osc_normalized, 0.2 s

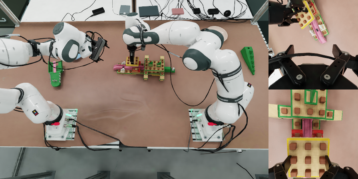R 428 9 122, -24 0 -97, -97 5 24, 78. L 365 183 283, 24 -44 -86, -76 46 -45, 88. Camera -268 -27 1087, 42 2 -91, 0 -100 -2

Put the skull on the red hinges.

[0.007, -0.007, -0.003, 0.000, 0.000, 0.000, 0.17, 0.000, 0.000, 0.000, 0.000, 0.000, 0.000, -0.99]
